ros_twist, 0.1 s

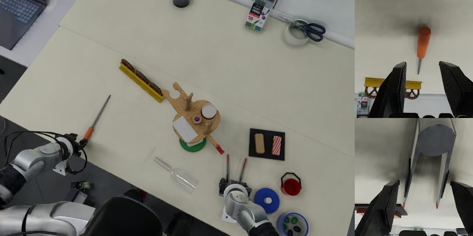R 276 -170 13, 46 11 -88, -24 97 -1, 57. L 177 324 50, 57 5 -82, -8 100 0, 34. Camera 106 -58 940, 29 14 -95, 45 -89 0

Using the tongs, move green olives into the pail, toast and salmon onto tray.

right_twist: {linear: {x: -0.002, y: 0.007, z: -0.001}, angular: {x: 0.04, y: 0.00, z: 0.08}}
right_gripper: {position: 0.024}
left_twist: {linear: {x: 0.000, y: 0.000, z: 0.000}, angular: {x: 0.00, y: 0.00, z: 0.00}}
left_gripper: {position: 0.034}
